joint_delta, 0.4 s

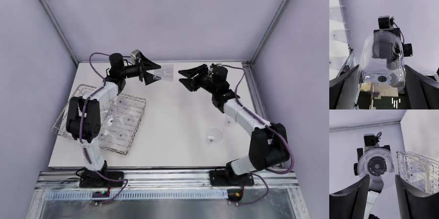R joints 17 84 58 13 -24 87, 399 -75 288, 74 65 -20, -18 -9 -98, 44. L joints -13 110 78 27 62 -88, 422 34 288, 26 -96 -4, 4 -3 100, 68. Camera -177 5 960, 51 0 -86, -1 -100 -1

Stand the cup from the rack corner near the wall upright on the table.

R502496517562501495501 L505494484527510498459
